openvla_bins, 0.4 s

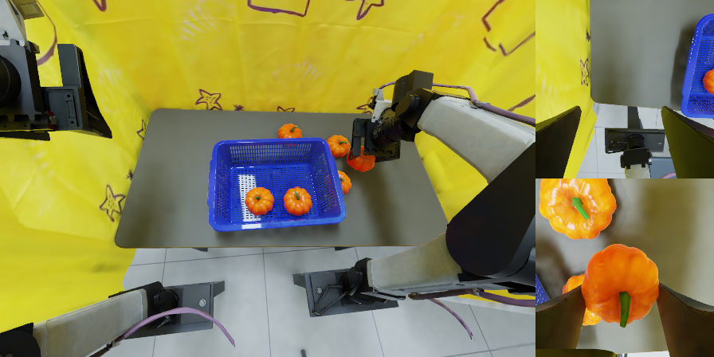R 286 -65 581, -1 9 100, 100 10 0, 72. L -297 -74 294, -10 -8 99, 99 -6 10, 87. Camera 564, 5 -43 -90

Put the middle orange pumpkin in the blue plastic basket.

128 129 130 127 128 128 92 128 128 128 128 128 128 255
